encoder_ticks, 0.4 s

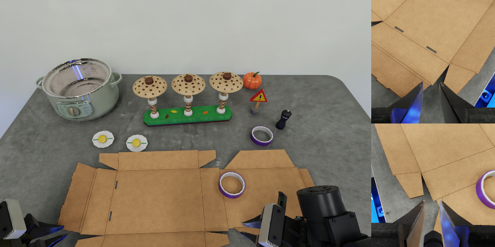R joints 13 52 31 -38 -30 -48, 198 -169 93, 30 59 -75, 92 -39 6, 16. L joints 16 47 30 -51 39 62, 191 246 90, 43 -52 -74, -79 -62 -3, 18. Camera 73 -34 605, 65 0 -76, 0 -100 0
2199,2638,2406,1614,1707,1506,16,2236,2580,2388,1462,2487,2759,18

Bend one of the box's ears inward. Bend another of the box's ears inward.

2309,2794,2510,1509,1772,1416,0,2117,2687,2463,1369,2374,2875,0
